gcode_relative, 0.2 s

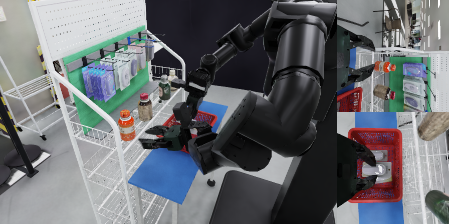R 345 -13 -30, 13 2 -99, -7 -100 -3, 37. L 415 314 87, 96 0 -30, 0 -100 0, 50. Camera 50 872 618, 36 -76 -54, -91 -42 0

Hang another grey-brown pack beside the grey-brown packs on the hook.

T1 G91 G1 X14.8 Y-19.4 Z37.5 A0.0 B-8.1 C1.0 S23.0
T2 G91 G1 X0.0 Y0.0 Z0.0 A0.0 B0.0 C0.0 S51.4
